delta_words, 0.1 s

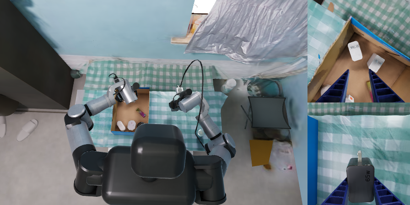R 141 1245 371, -22 94 25, 97 21 9, 41. L -186 1213 429, -19 94 28, 85 2 52, 40. Camera 1341, 0 95 31, 100 0 0

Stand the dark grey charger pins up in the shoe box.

R left 25 up 23 near 2 tipaway 5 ccw 6 tipleft 5 close 41 L right 13 up 28 near 7 tipnear 3 cw 8 tipright 4 close 1
